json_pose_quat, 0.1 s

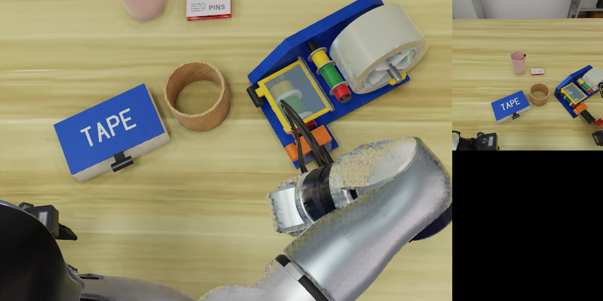R 176 -281 40, 8 -51 -86, -99 -16 0, 48. L 114 119 85, -5 -57 -82, 96 20 -20, 40. Camera 1 -204 877, 30 15 -94, 6 -99 -14
{"right": {"position": [0.176, -0.281, 0.040], "rotation": [0.174, 0.735, -0.623, 0.202], "gripper": 0.048}, "left": {"position": [0.114, 0.119, 0.085], "rotation": [0.164, 0.578, 0.758, -0.254], "gripper": 0.040}}

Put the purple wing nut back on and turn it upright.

{"right": {"position": [0.176, -0.282, 0.035], "rotation": [0.178, 0.734, -0.623, 0.203], "gripper": 0.049}, "left": {"position": [0.114, 0.118, 0.085]}}
